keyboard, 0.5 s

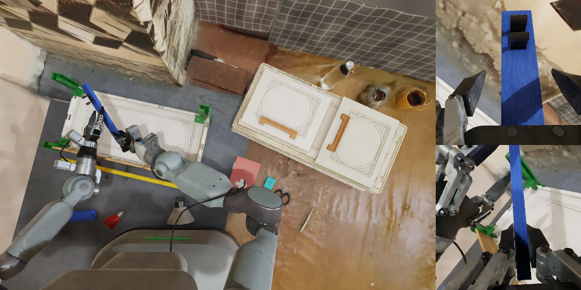R -422 938 134, -82 36 44, 56 60 57, 12. L -466 894 212, 11 14 98, 72 -70 2, 80. Camera 1137, -2 100 9, 100 2 0

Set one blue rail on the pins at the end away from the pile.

R> x12 L> d2 x80
